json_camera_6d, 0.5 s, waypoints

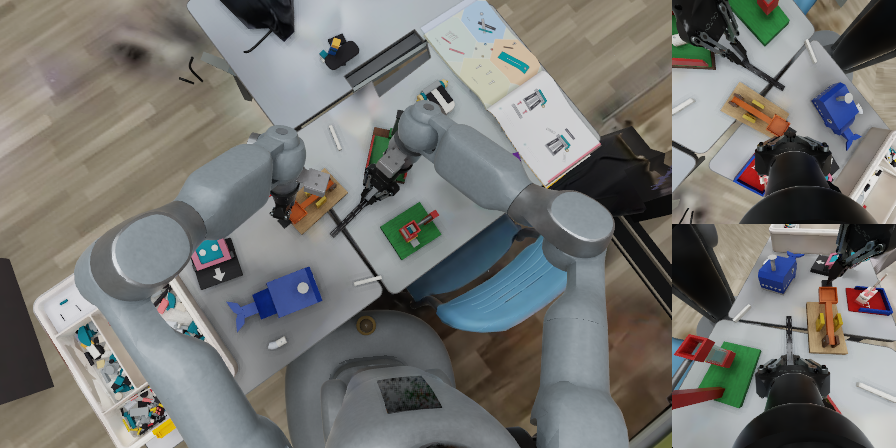R 73 -55 1174, -36 48 80, -71 -69 10, 14. L -119 -12 1102, -6 39 92, -25 89 -39, 0. Camera 1165, 0 -15 -99
{"right": {"position": [0.073, -0.055, 1.174], "rotation": [-0.603, 0.534, -0.592, -0.713, -0.694, 0.100], "gripper": 0.014}, "left": {"position": [-0.119, -0.012, 1.102], "rotation": [0.967, 0.250, -0.039, -0.245, 0.888, -0.389], "gripper": 0.000}}

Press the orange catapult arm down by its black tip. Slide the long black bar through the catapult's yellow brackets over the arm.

{"right": {"position": [0.079, -0.061, 1.131], "rotation": [-0.641, 0.502, -0.581, -0.673, -0.731, 0.111], "gripper": 0.000}, "left": {"position": [-0.125, -0.002, 1.142], "rotation": [0.968, 0.249, -0.036, -0.243, 0.885, -0.396], "gripper": 0.000}}
